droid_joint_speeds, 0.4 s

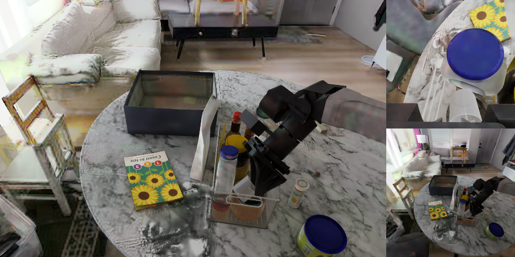R joints -2 137 130 -72 -44 -46, 479 78 103, 16 69 -71, 77 -53 -34, 28. Camera 286 447 585, 60 -51 -62, -63 -78 3

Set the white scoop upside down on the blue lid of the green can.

[0.01, 0.01, 0.02, -0.02, 0.01, -0.01, 0.83]
